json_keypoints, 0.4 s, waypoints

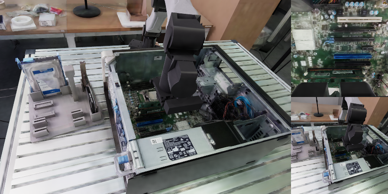R 382 139 92, -1 0 -100, 55 -84 -1, 0. Camera 799 167 512, -68 -12 -72, -29 95 12
{"arm": {"points": [383.3, 139.1, 211.8, 376.9, 147.6, 91.8, 387.9, 130.9, 91.7]}}

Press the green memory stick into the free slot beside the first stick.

{"arm": {"points": [385.5, 135.1, 194.9, 379.2, 144.5, 75.0, 390.1, 127.8, 74.8]}}
